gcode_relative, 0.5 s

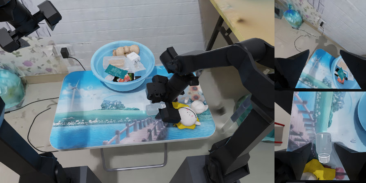R 244 -84 24, -3 41 -91, 100 5 -1, 64. L 430 294 236, 55 9 -83, 51 -82 25, 86. Camera -97 9 578, 61 -4 -79, -8 -100 -1

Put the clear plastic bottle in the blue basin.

T1 G91 G1 X-0.1 Y0.1 Z1.8 A0.0 B-0.2 C-0.3 S27.4
T2 G91 G1 X0.0 Y0.0 Z0.0 A0.0 B0.0 C0.0 S86.0
